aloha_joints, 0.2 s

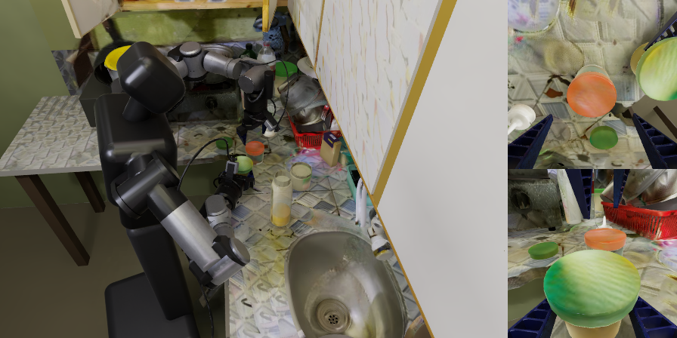R joints -35 -51 76 -120 61 27 12, 339 53 48, 59 80 -13, 80 -60 -1, 72. L joints -98 51 -73 -82 97 91 104, 426 130 124, 0 0 -100, -94 -35 0, 102. Camera 14 -867 986, 27 67 -69, 92 -38 -1
[-1.704, 0.894, -1.281, -1.434, 1.691, 1.588, 1.810, 0.99, -0.611, -0.892, 1.325, -2.096, 1.070, 0.474, 0.217, 0.70]

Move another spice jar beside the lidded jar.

[-1.704, 0.894, -1.281, -1.434, 1.691, 1.588, 1.810, 1.00, -0.615, -0.877, 1.320, -2.079, 1.067, 0.466, 0.210, 0.30]
